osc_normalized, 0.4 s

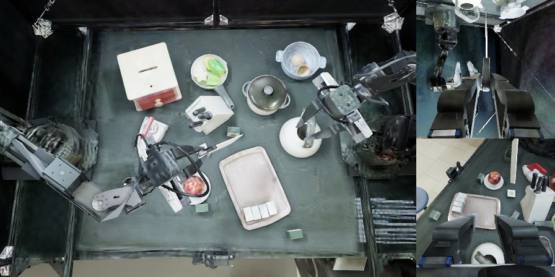R -24 -180 287, -35 64 -69, 87 49 1, 25. L -74 42 305, 48 -80 -36, 86 50 6, 10. Camera -196 25 925, 24 1 -97, -1 -100 -1

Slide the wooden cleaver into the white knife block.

[-0.001, -0.083, 0.007, 0.000, 0.000, 0.000, 0.18, 0.206, 0.197, 0.229, 0.075, -0.082, 0.049, 1.00]
